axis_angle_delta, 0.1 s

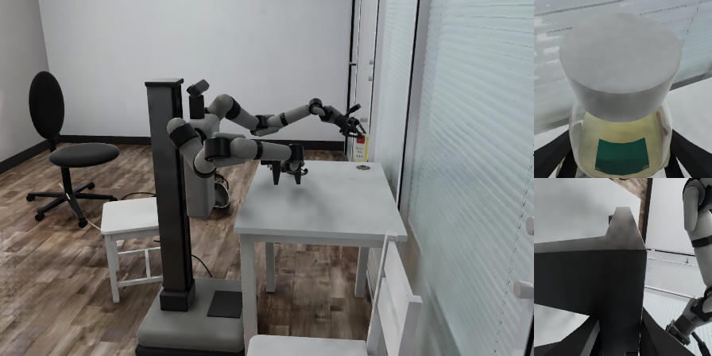R 393 -31 155, -17 90 -40, -7 40 91, 25. L 720 304 186, 83 -31 -47, -35 -94 0, 60. Base. Camera 490 -1826 740, -9 93 -34, 100 10 0

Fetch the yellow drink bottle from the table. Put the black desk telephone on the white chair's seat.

right position: 0.0 0.0 0.0; gripper: 0.0
left position: 0.0 0.0 0.0; gripper: 1.8
